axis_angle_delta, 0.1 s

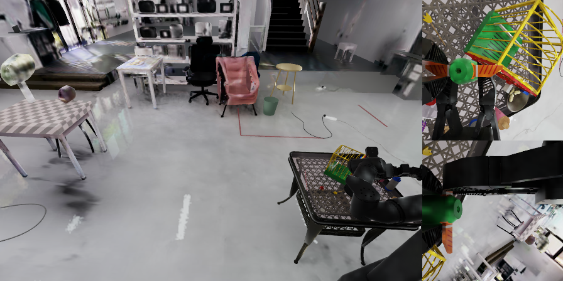R 395 67 205, 60 74 -30, 72 -33 61, 35. L 357 96 210, 39 -52 -76, -58 -78 23, 15. Camera -163 1197 1055, 77 -23 -59, -29 -96 0

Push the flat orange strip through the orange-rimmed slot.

right rotation: 0.19 -0.93 -0.31 0.1; gripper: 0.0
left position: 0.0 0.0 0.1; rotation: -0.95 -0.22 -0.22 0.4; gripper: 3.2
